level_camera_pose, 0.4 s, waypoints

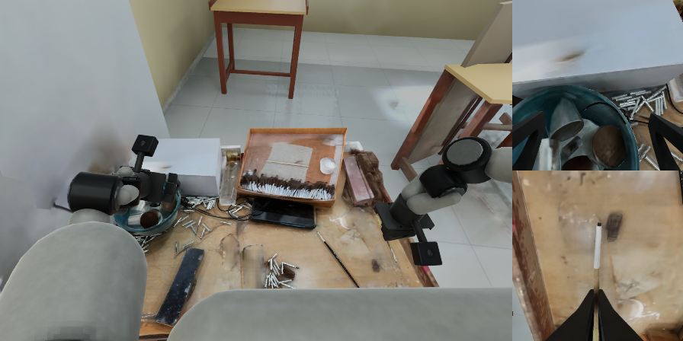R 315 538 297, 0 100 -1, -100 0 -6, 3. L -238 492 419, 14 72 68, 98 0 -20, 88. Base. Camera 612, 1 73 69, 100 -1 0
R579634324500600499400500494003 L441623355514572568598500480088 B500500500

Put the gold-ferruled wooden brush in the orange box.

R574630332498600499403498526000 L441623355514572568598499480090 B500500499
